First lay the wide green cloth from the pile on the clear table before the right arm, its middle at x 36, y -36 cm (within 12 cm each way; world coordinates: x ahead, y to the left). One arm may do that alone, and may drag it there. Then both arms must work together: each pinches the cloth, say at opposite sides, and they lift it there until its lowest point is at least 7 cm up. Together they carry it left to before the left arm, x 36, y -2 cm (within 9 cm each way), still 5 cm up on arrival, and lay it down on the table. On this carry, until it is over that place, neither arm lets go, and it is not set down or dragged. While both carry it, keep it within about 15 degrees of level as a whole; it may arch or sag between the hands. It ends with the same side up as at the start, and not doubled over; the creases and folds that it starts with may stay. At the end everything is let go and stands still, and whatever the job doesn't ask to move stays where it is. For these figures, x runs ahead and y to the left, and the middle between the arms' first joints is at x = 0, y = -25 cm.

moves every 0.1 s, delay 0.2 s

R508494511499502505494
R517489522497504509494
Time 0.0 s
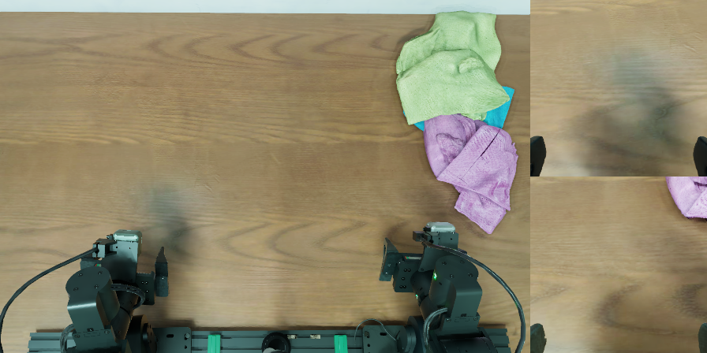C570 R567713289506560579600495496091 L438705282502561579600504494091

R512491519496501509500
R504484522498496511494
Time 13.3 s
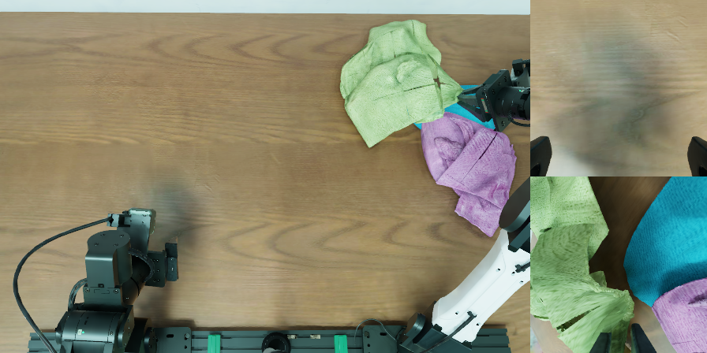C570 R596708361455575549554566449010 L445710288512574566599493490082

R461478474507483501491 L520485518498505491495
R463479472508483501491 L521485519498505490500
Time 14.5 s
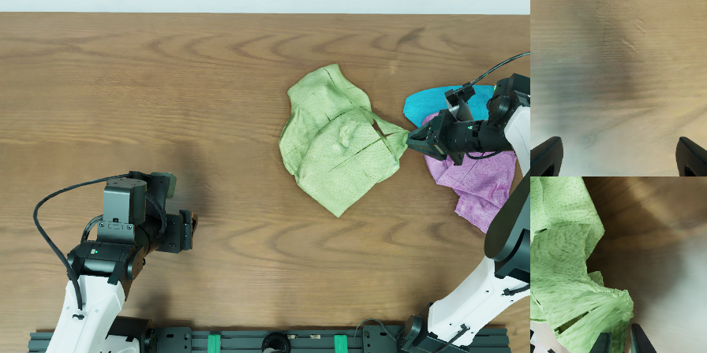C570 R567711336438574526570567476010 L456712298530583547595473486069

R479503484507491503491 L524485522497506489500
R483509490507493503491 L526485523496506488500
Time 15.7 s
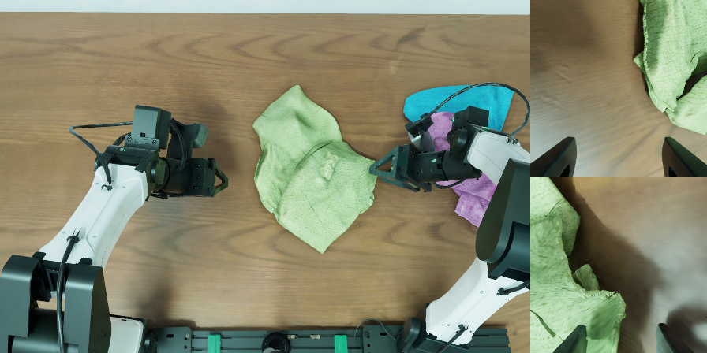C570 R556726325435574518573567490043 L473712316556581518583446486052

R508481501503500503500 L527498515498503493500
R511478506506501502500 L523498514500501494500
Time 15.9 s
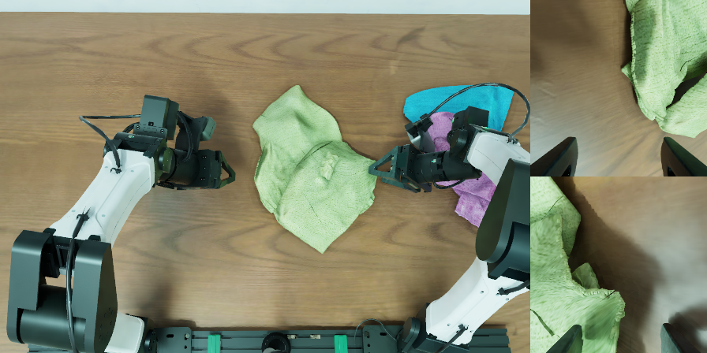C570 R556726324434574516573568490046 L477713318559580514581443486051

R512475509507501502500 L521497515502501495500
R512474509507501502500 L520498513502501496500
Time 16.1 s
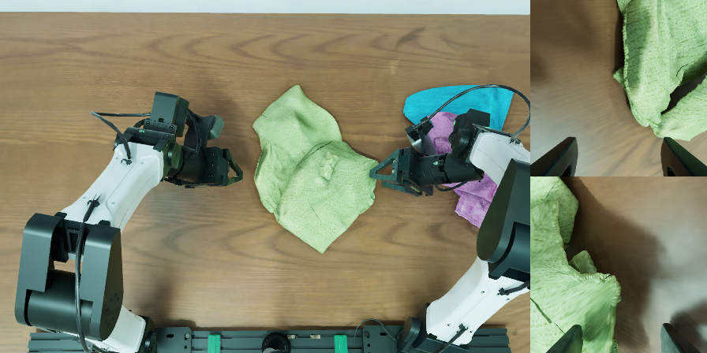C570 R556725322434573515573568489046 L480715319560579512580441487051

R511474510507501501500 L519498512501501496500
R510475510507501501500 L517497512501501497500
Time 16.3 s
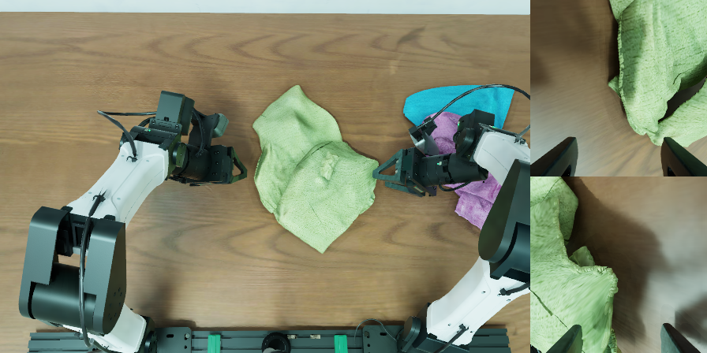C570 R558724322433573514572568488046 L482716321561578512579440487051

R508476509507501501500 L514495511502500497500
R509476510508501501500 L513495511502500497500
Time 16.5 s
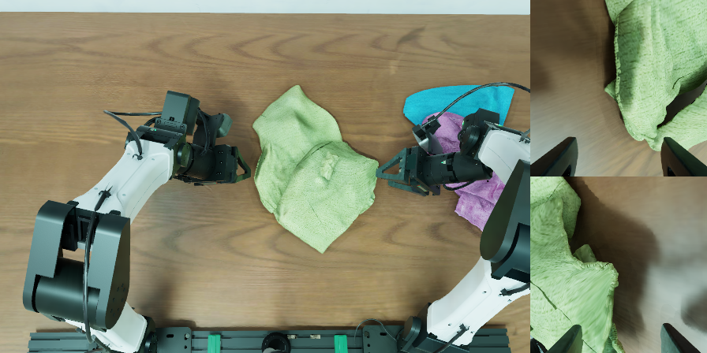C570 R559723322433573514572568488046 L484717321561578511579440487051

R509476509508501501500 L513496511502501497500
R509475509508501501500 L514498510502501498500
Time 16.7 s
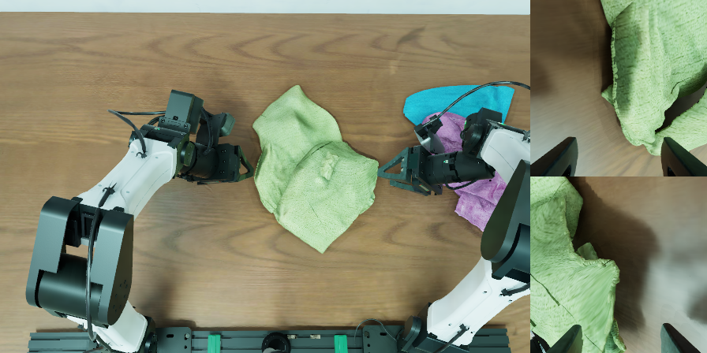C570 R559722322433573514572569488046 L485717322562578512579440487051

R508476509508501500500 L513496510502501498500
R506478510508502500500 L511494509503501498500
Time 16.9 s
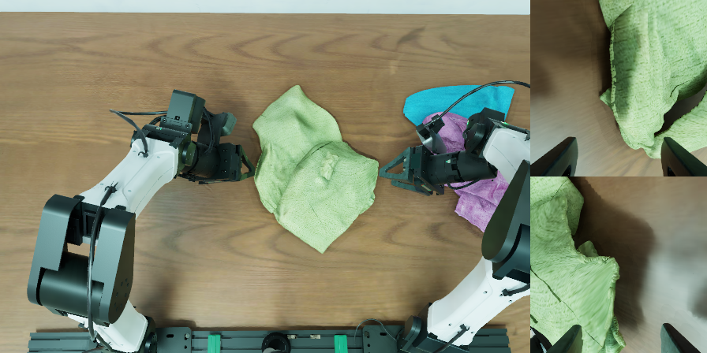C570 R560722322433573513572569488046 L486718322562578511579439487051

R506478510508502500500 L508493510503501498500
R505479510507502500500 L507494509503501498500
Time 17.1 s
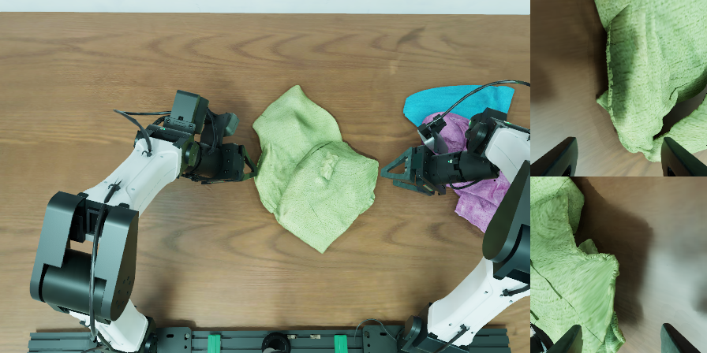C570 R561721321433573513572569489046 L487719322562578511578439487051

R505480510507502500500 L507494509502501498500
R505480510507502501500 L507494509502501498500
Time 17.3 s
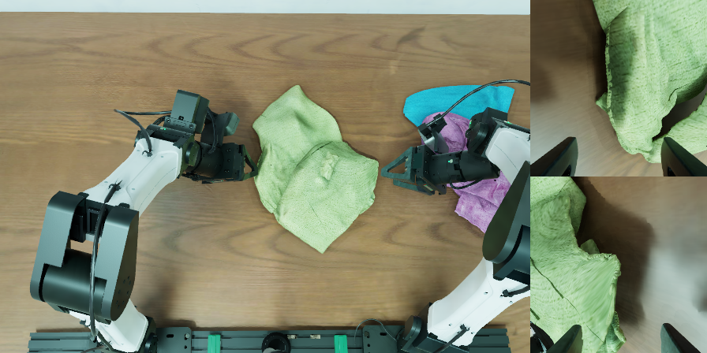C570 R561721322433573514572569489046 L487718322562578511578439487051

R505480510507502501500 L507493509503501498500
R505480510507502500500 L507493508503501498500
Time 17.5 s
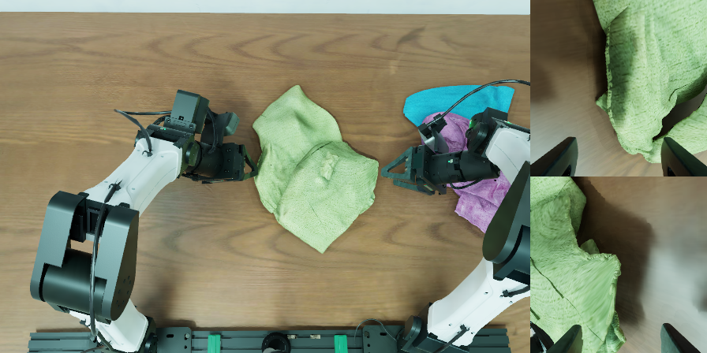C570 R561721322433573514572569489046 L487719323562578511578439487051

R505480510507502500500 L507493508503501498500
R505480510507502501500 L507493508503501498500
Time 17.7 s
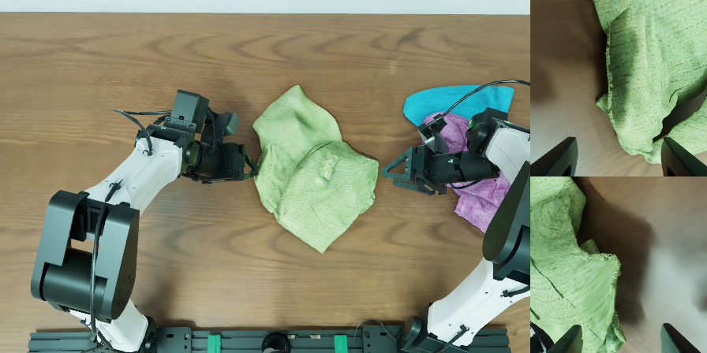C570 R561721322433573514572569489046 L487719323562578511578439487051

R505480510507502501500 L507493508502501498500
R505480510507502500500 L507493508502501498500
R505480510507502500500 L506494506
R505480510507502501500 L506496504
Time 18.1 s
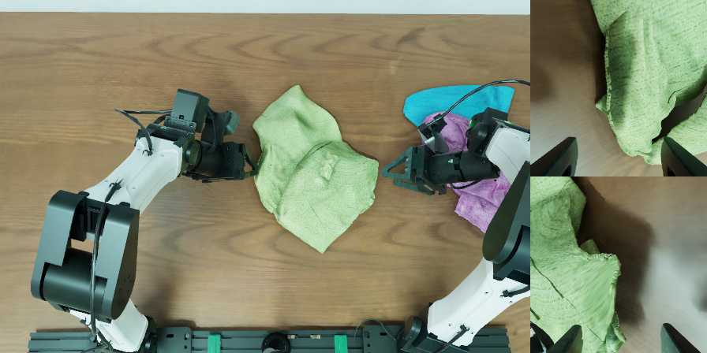C570 R561721322433573514572569489046 L487718323562577512578439487051

R505480510507502501500 L506496504
R505480510507502500500 L506496504
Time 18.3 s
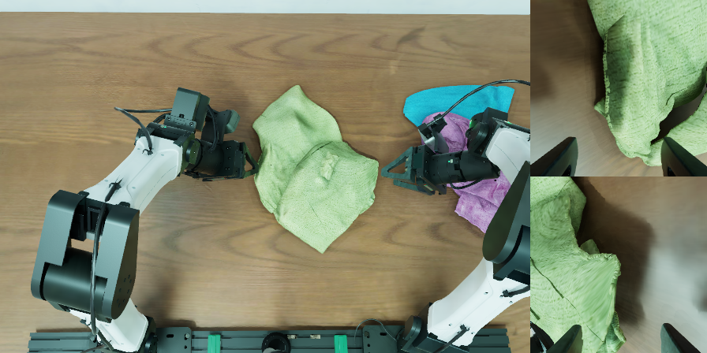C570 R561721322433573514572569489046 L487718324562577512578439487051

R505480510507502500500 L506496504
R505480510507502501500 L506496504
R505480510507502501500 L505496504
R505480510507502500500 L504496504
R505480510507502500500 L503497502
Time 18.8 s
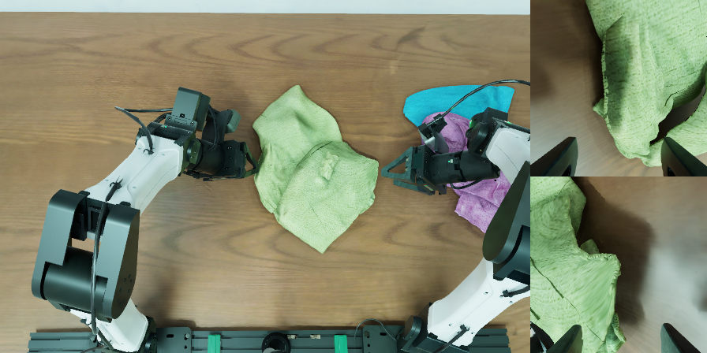C570 R561721322433573514572569489046 L488718324562577512578439486051

R505480510507502501500 L503497502
R505480510507502501500 L503498501
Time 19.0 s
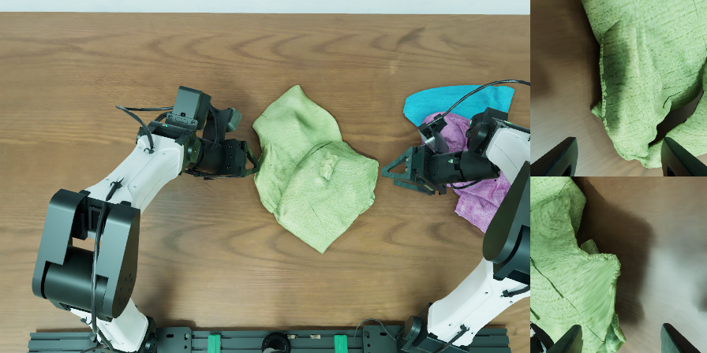C570 R561721322433573514572569489046 L488718324562577512578439486051

R505480510507502500500 L503497501
R505480510507502500500 L503498501
R505480510507502501500 L503498501
R498488509507504500500 L509503501501500499500
R491496509507506500500 L516509501501499499500
R485501505504507501500 L517515499
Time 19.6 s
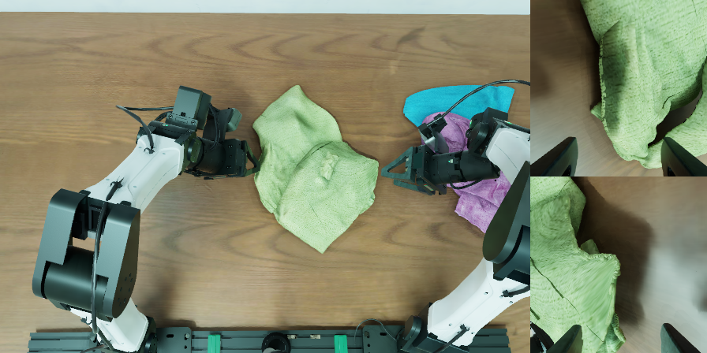C570 R561721322433573515572569489046 L489717325563577513578439485051

R480502501500506503500 L511520495496497501500
R485496502500505504500 L503519493495497502500
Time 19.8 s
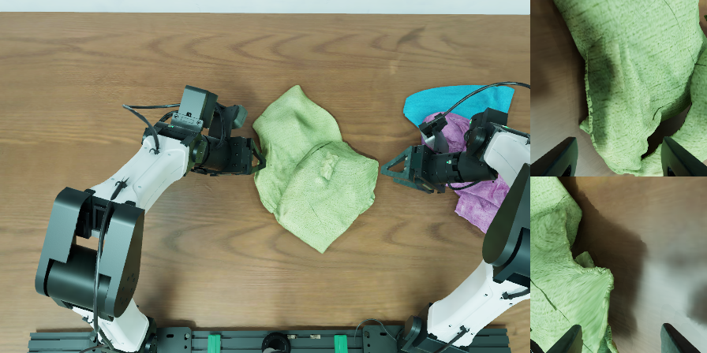C570 R560723324435573519573567491046 L492717327564575515576438482051

R489493504501504504500 L500519492495498502500
R490493505502504503500 L500519492496498502500
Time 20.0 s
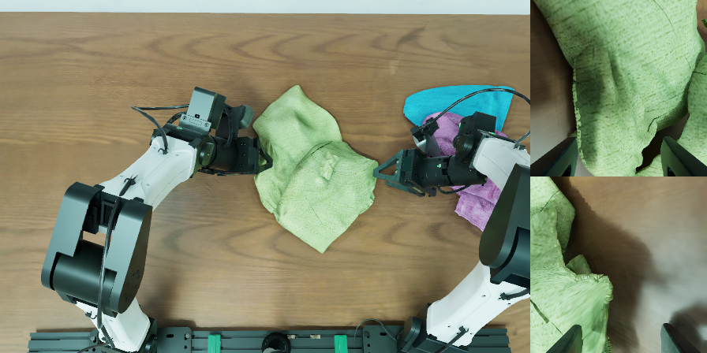C570 R557726323435574519573567489046 L495719327565575516576438483051

R491493504502503503482 L500521492497499502500
R493494501500502502482 L499521491496499502500
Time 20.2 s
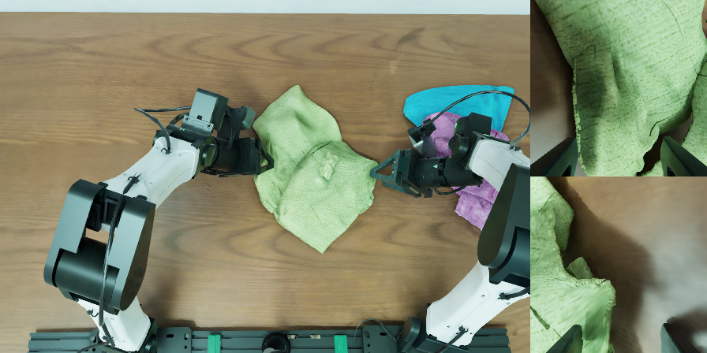C570 R556727324435573521572568488046 L495720327565575516576437484051

R497492501500502502463 L498520492496499502500
R498491502502501501472 L498519492497499502500
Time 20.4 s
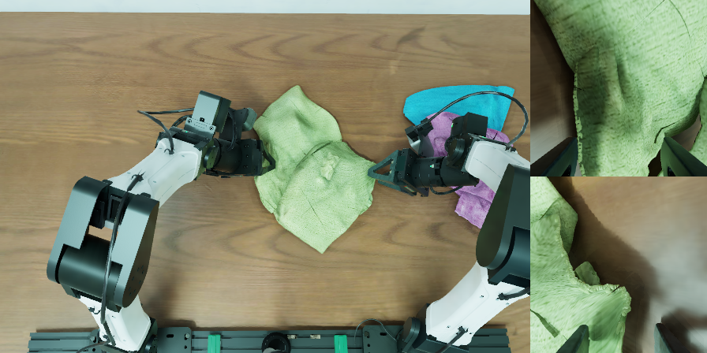C570 R555727324434573521572569488033 L496722327565575516576437484051

R499491502502501501491 L498516492497500502500
R499491502502501501491 L498516491497500502500
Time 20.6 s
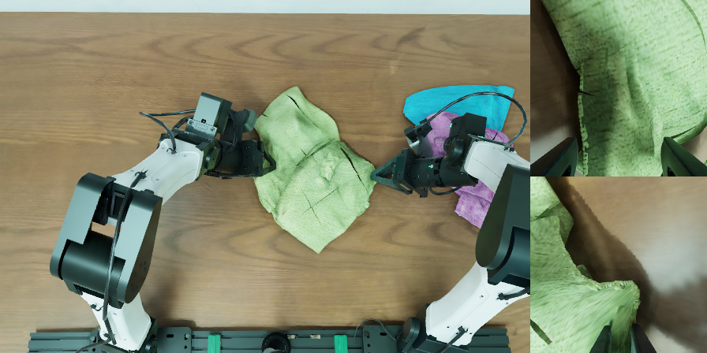C570 R555727324434573521572569487010 L497724328565575516576437485051

R499491502502501501491 L499515491497500502500
R500490502 L499514491497500502477
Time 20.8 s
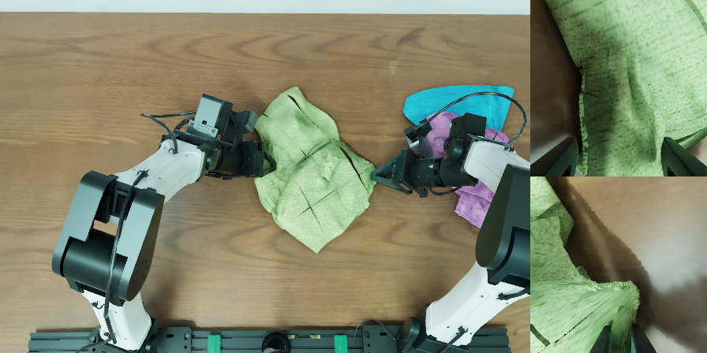C570 R555727324434573521572569487010 L497725328564575516576437485051

R501489502 L497513491497500502477
R501489502 L496512491497500502462
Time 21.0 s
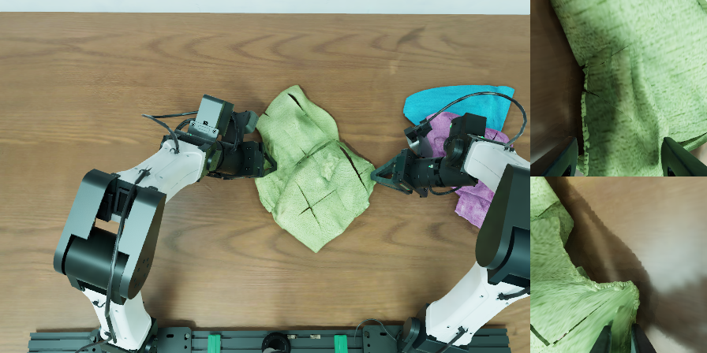C570 R555727324434573521572569487010 L497726328565575516576437485045

R502489503503501501491 L496512490496500502472
R502489503503501501491 L495513489496500503489
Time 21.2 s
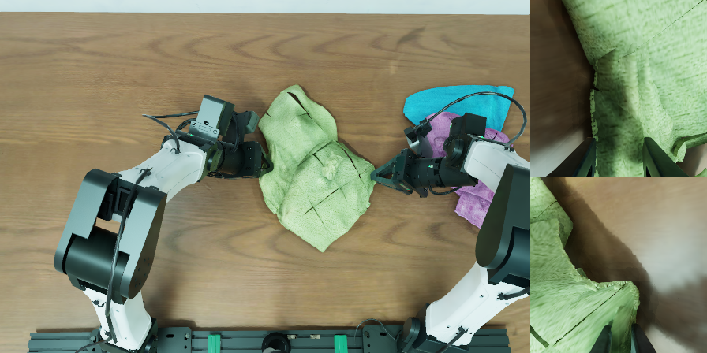C570 R555727324434573521572569487010 L497725328565574516576437484021

R502489503503501501491 L495514488495500503492
R502489503503501501491 L495514488495500503492
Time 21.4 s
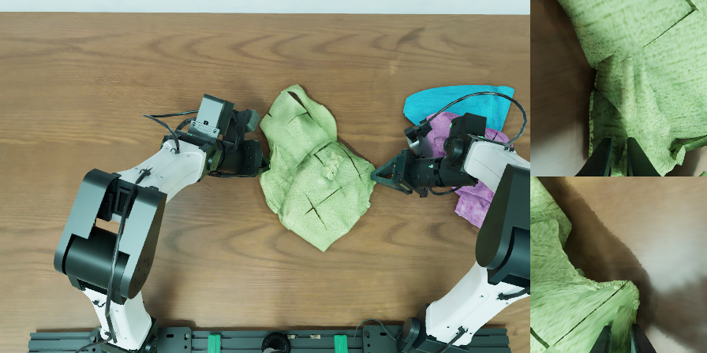C570 R555727324434573521572569487010 L498725329565574517576437484010

R501489503503501501491 L495514488495500503492
R500490503 L495514488495500503492
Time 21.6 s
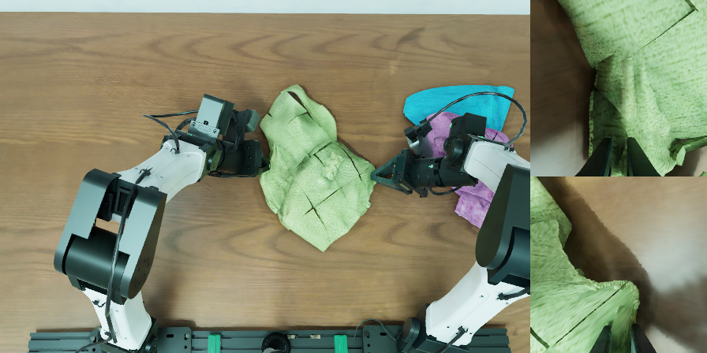C570 R555727324434573521572569487010 L498725329565574517576437484010

R500492502 L495514488495500503492
R500494501 L495514488496500503492
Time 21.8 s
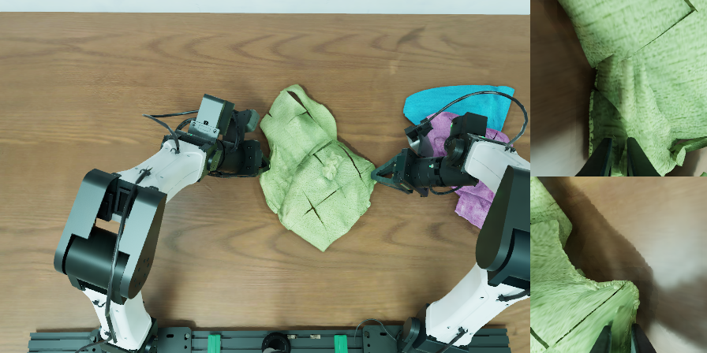C570 R555726324435573522572568487010 L498725329565574517576437484010

R499494501 L495513490496500503492
R499494501 L496512490496500503492
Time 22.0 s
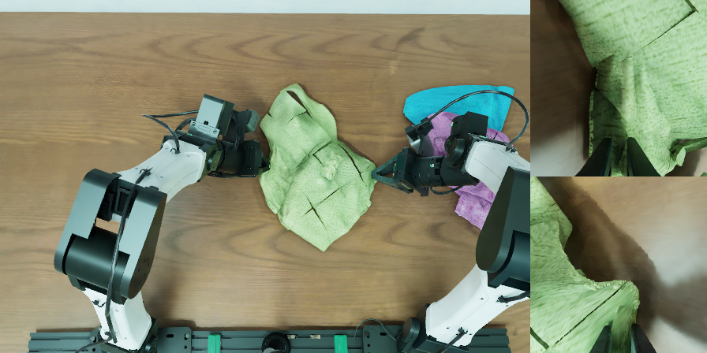C570 R555726324435573522572568488010 L498725329565574517576437484010

R499494501 L496512490496500503492
R499494501 L496512490496500503492
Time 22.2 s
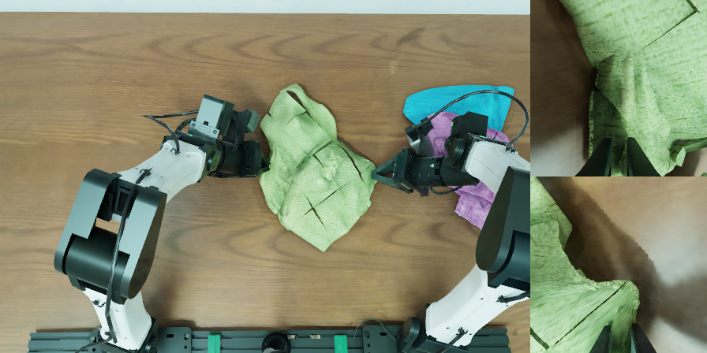C570 R555726324435573522572568488010 L498725329565574517576437484010

R500494501 L496512491497500503492
R500494501 L496512491497500503492
R499495501 L496512490496500503492
R499496501 L496512490496500503492
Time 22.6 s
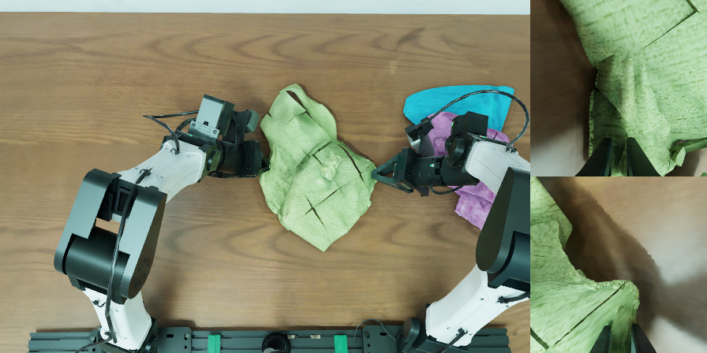C570 R555725324435573522572568488010 L498725328565574517576437484010

R499496501 L496512490496500503492
R499496501 L496512490496500503492
R499496501 L496512491497500503492
R499496501 L496512491497500503492
R499497501 L496512490496500503492
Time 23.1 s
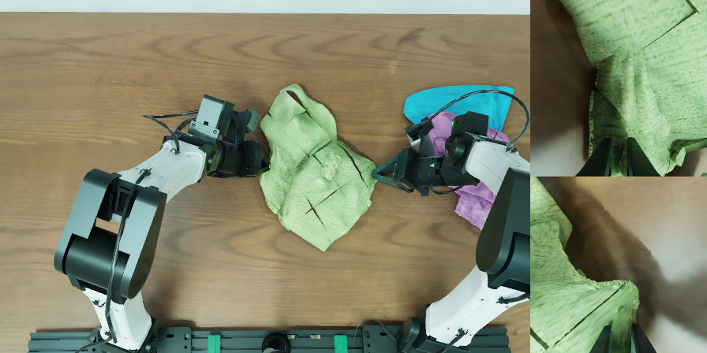C570 R555725324435572522572568488010 L498725328565574517576437484010

R500498500 L496512490496500503492
L496512491497500503492
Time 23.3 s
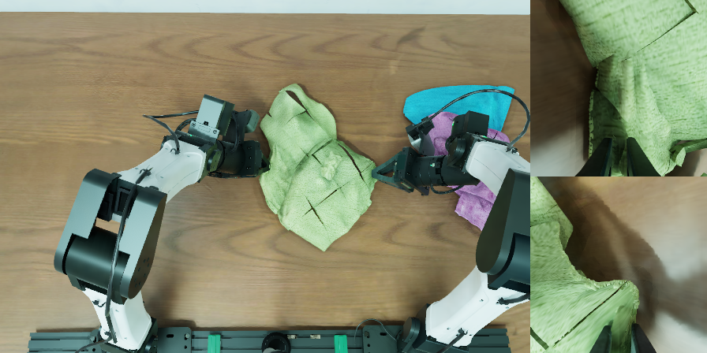C570 R555725324435572523572569489010 L498725328565574517576437484010

L496512491497500503492
R500490501 L495498490497500503492
R501482501501501501491 L494483490498500503492
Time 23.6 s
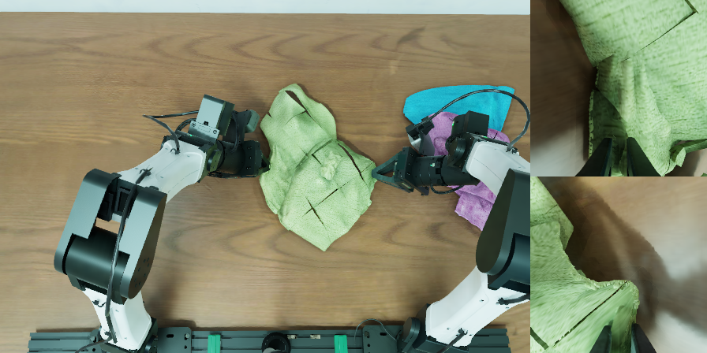C570 R554725324434572523572569489010 L498725328565574517576437484010

R502469504503501500491 L493465492
R503460508505500500491 L496448500504500501492
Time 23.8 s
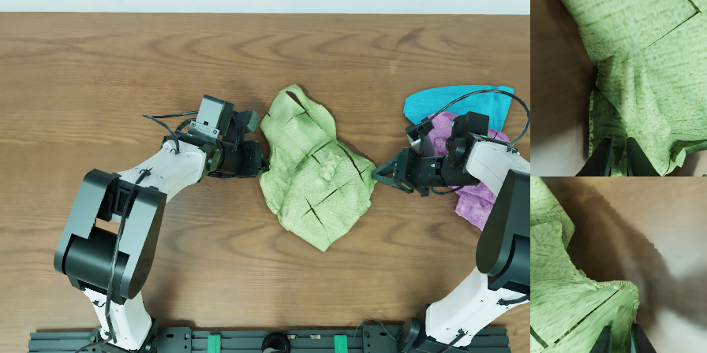C570 R554724323434572521571569487010 L497725327565575515576437485010

R505450512507501499491 L500431509509501498492
R506443515508501499491 L503418514512501496492
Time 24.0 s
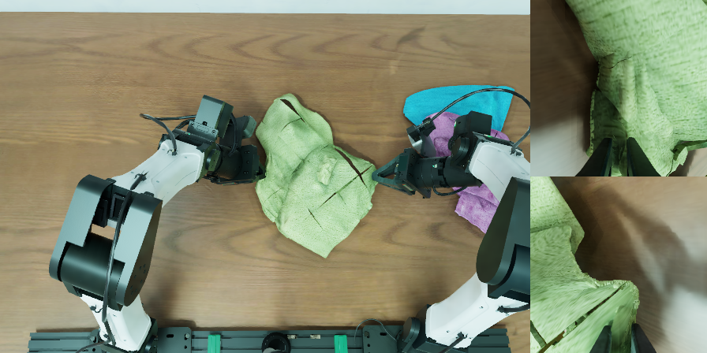C570 R553719321433572520571569486010 L495723323561578510579439490010

R506437514507501499491 L505412515513502495492
R506456513506501499491 L505431514513502495492
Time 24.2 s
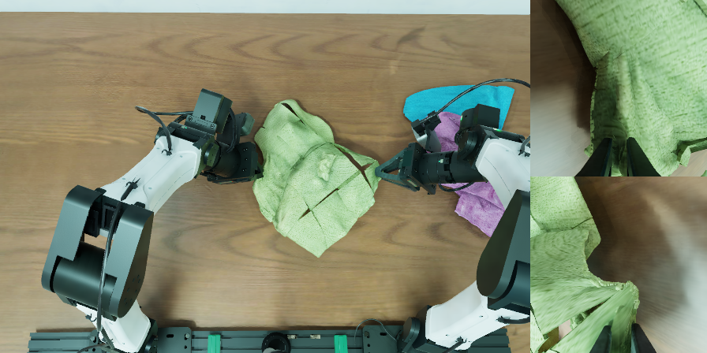C570 R553712321433571521571570487010 L494717322560580509580441492010

R506456513507501499491 L505432513513502495492
R505459509504501499491 L503437508510502496492
